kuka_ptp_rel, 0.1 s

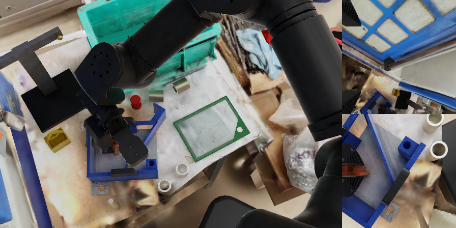R joints -109 -39 135 -98 -4 -11 56, 436 -167 50, 0 0 -100, 43 91 0, 18. L joints 136 39 -171 -117 -164 69 47, 265 227 540, 56 -11 -82, -18 -98 1, 108. Camera 178 19 1032, 16 -31 -94, -88 -47 0

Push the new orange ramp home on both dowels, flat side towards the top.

R: PTP_REL {A1 -0.08, A2 -0.07, A3 -0.02, A4 -0.06, A5 0.07, A6 -0.07, A7 -0.04}
R: GRIP(30.8)
